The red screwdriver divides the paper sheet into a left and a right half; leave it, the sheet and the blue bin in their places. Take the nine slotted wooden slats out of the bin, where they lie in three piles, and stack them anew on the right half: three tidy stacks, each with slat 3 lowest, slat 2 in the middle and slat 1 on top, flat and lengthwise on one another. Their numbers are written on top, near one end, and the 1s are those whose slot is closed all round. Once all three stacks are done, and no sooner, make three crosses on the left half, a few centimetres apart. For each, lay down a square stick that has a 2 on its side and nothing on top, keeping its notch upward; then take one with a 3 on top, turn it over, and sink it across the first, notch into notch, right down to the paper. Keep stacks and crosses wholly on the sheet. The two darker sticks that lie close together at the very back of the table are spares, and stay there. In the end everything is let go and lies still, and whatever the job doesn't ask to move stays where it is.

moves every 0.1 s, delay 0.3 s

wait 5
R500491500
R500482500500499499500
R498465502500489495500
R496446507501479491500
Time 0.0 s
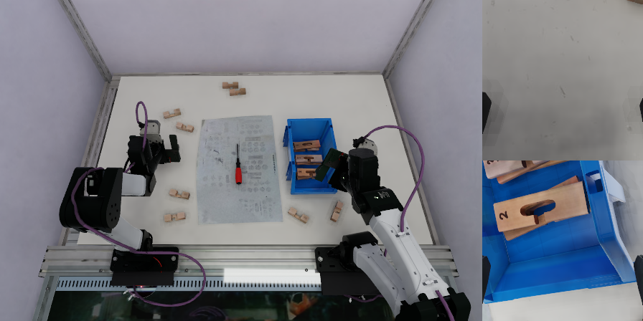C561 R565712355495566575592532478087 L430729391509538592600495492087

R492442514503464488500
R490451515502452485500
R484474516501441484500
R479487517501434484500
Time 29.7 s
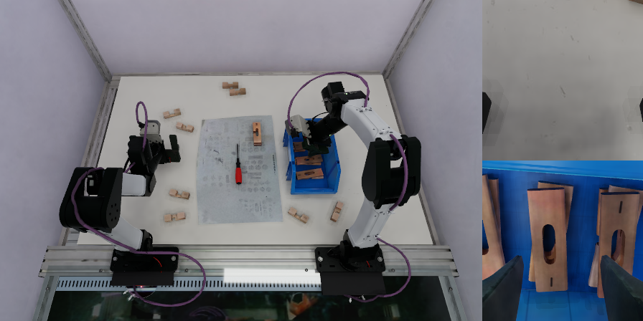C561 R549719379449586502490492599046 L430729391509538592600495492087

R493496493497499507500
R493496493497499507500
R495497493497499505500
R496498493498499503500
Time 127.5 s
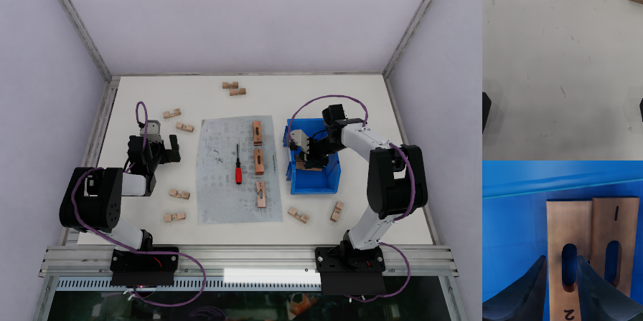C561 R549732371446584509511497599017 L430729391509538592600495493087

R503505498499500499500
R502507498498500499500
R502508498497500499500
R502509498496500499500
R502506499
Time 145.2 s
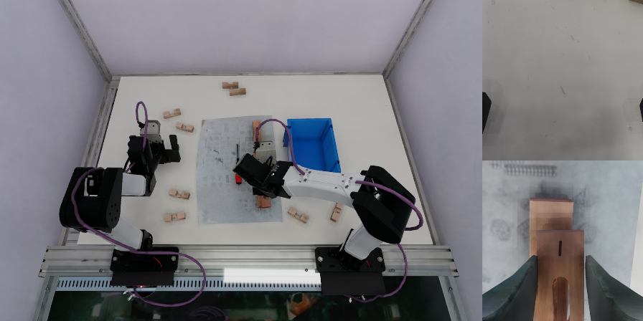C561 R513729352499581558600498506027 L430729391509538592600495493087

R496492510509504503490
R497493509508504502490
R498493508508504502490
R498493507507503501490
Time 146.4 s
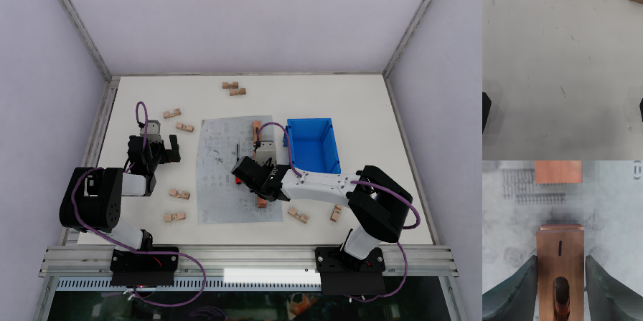C561 R512728355499576565600501501027 L430729391509538592600495493087

R499505500498499499490
R500506500
R500508500498499498490
R499507499
R498506499
R498504499498499499520
R498503500499499499520
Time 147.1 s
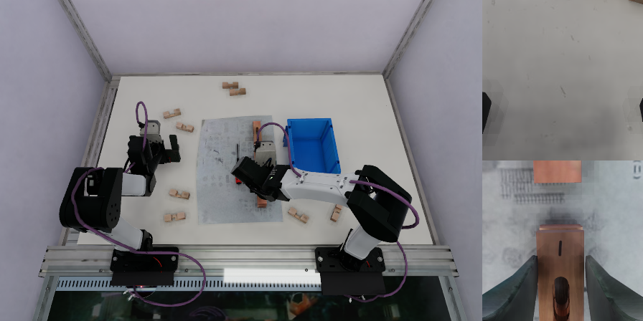C561 R512729355500576565600500501027 L430729391509538592600495493087

R498502500499499499519
R498502500
R497493501500499502500
R496483502502499505500
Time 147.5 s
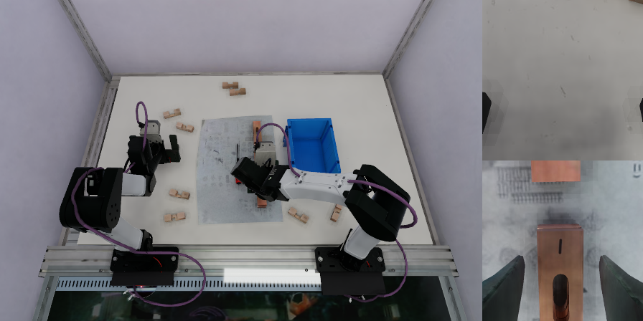C561 R512730355500577564600499501046 L430729391509538592600495493087

R496466501503500508500
R496450500504500511500
R507433495502502515500
R517424491499505519500
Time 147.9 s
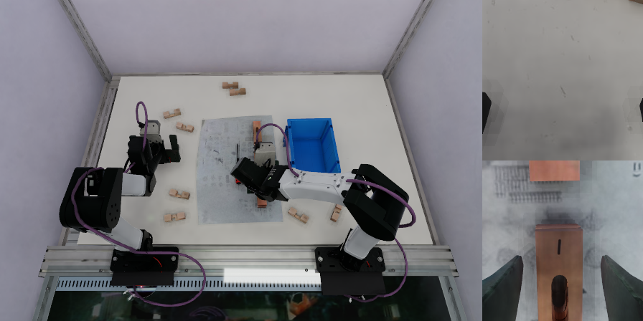C561 R512729355500576564600499501046 L430729391509538592600495493087

R537432482495508518500
R551444476492510515500
R564466467489511508500
R572483461488511503500
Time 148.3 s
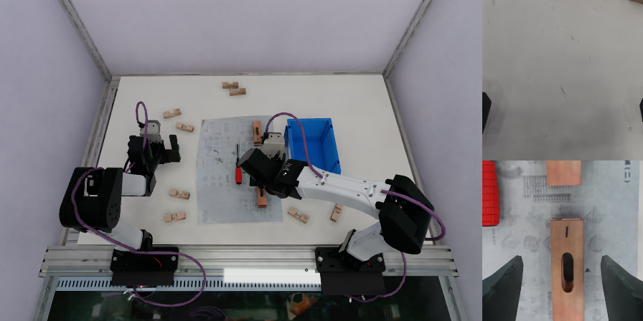C561 R515708355490573568599515497046 L430729391509538592600495493087

R578498458488512498500
R582509455487512494500
R583525454485513491505
R581534455484513489505
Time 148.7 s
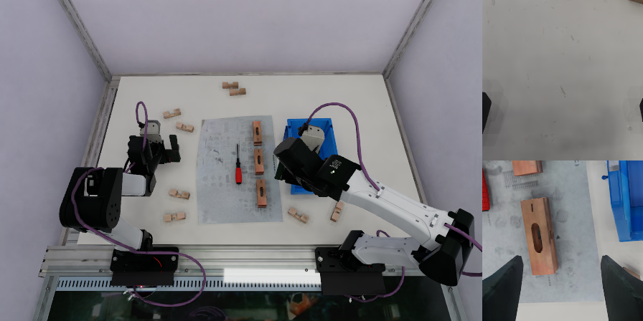C561 R535695348492574567596525485046 L430729391509538592600495493087

R569547459482514488505
R556555463481512488500
R539563470481511489500
R529567476481510491500
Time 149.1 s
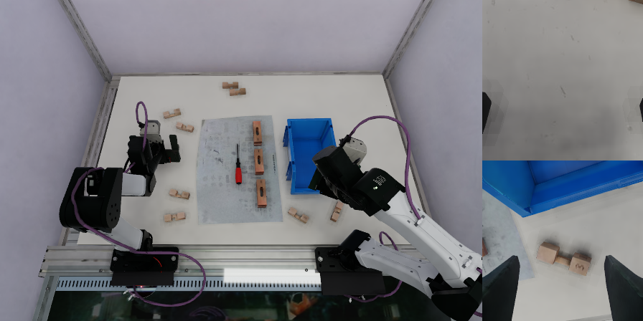C561 R559700337508579561592517465051 L430729391509538592600495493087

R516557484487506495500
R506546493493503499500
R498527499
R496515502500500503500
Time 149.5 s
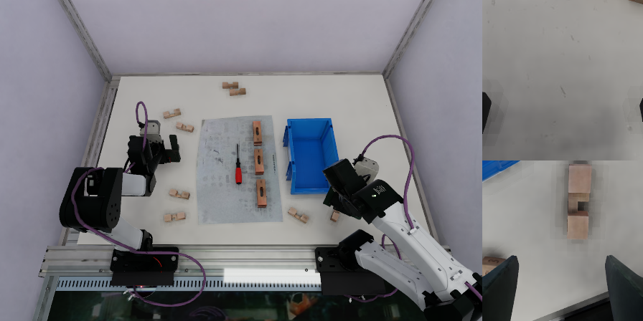C561 R572718329525587543588498453052 L430729391509538592600495493087

R496507501500500503500
R497506499
R498507497
R499507497
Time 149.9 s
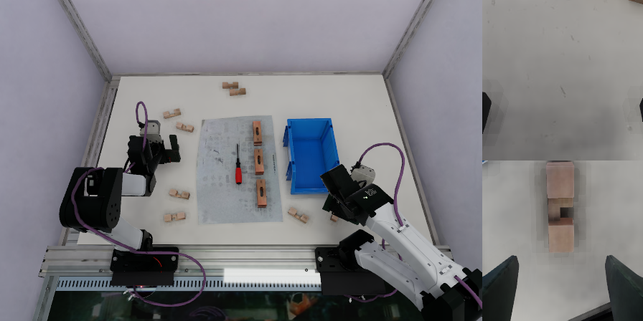C561 R572723329525587543588498452052 L430729391509538592600495493087

R499506497
R500504497
R499502498
hold
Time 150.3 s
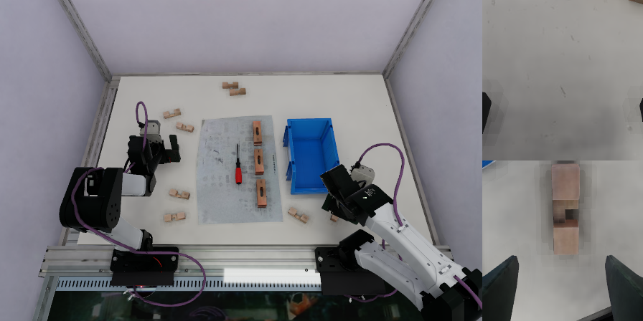C561 R571724329524587542587499451052 L430729391509538592600495493087

hold
hold
hold
R502509502
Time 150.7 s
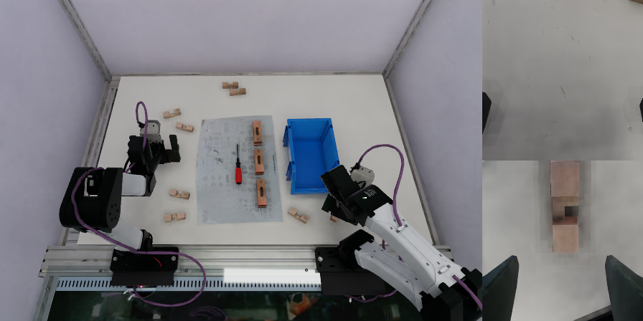C561 R571725329524588542588499452052 L430729391509538592600495493087

R503516503
R504521504
R502514505
R499510506
R497508506
R498509504
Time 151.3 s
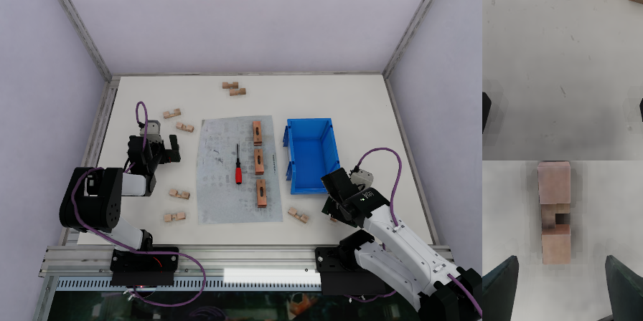C561 R573730328525588540587497452052 L430729391509538592600495493087

R498509503
R498509502
R498509502
R498509501
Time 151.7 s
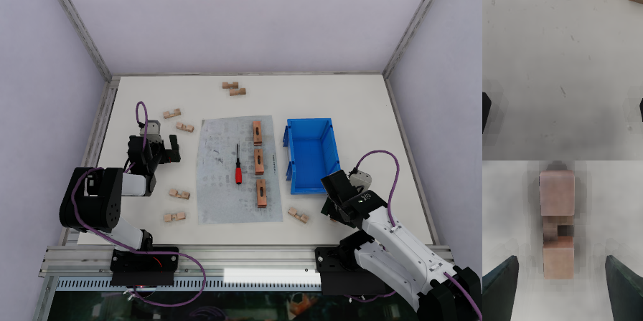C561 R572733329524588541588499452052 L430729391509538592600495493087

R498506502
R498503502
R499501503
R499500502
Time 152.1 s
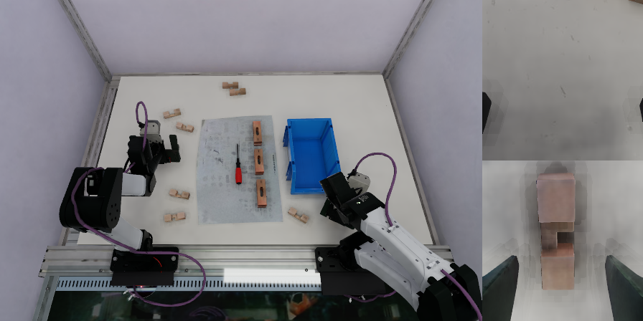C561 R573736329524588541588498452052 L430729391509538592600495493087

hold
hold
hold
R500500500500500500460
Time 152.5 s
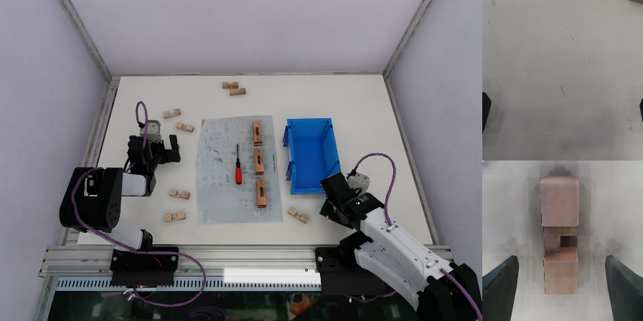C561 R572736330524588542588499452052 L430729391509538592600495493087

R500500500501501500460
R500500500501501500460
R500500500500501500482
R500500500500501500483
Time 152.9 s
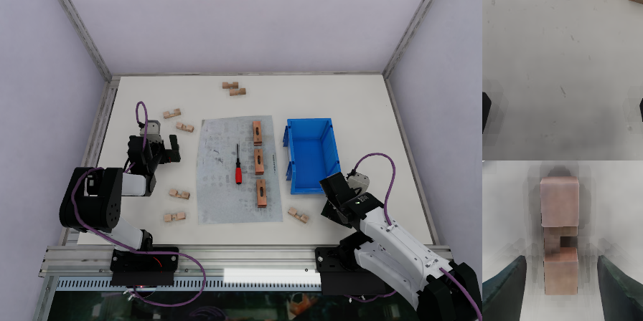C561 R572737330524588541588499452030 L430729391509538592600495493087

R501500500500500500483
R499492503503500501490
R498484505506500503490
R496467505507499504490
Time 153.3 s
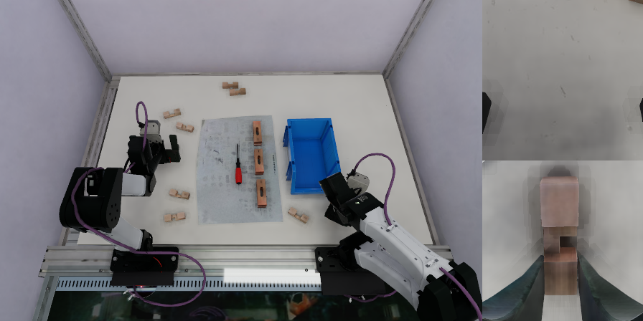C561 R572737330524588542588499452018 L430729391509538592600495493087

R495451505506498504490
R484438496500489504490
R475433486493480503490
R464442476487471502490
R459451471484467501490
